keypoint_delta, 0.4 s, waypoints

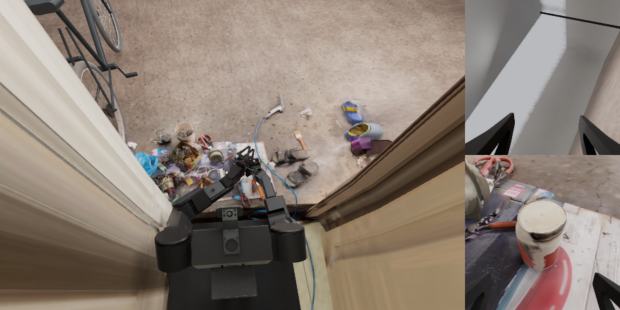R 88 1386 720, -48 44 76, 84 0 54, 90. L 101 1111 657, 52 -43 74, 39 89 25, 61. Camera 1438, 0 87 49, 100 0 0

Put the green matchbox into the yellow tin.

R500500500496500498503500502 L488518506433520542400526549
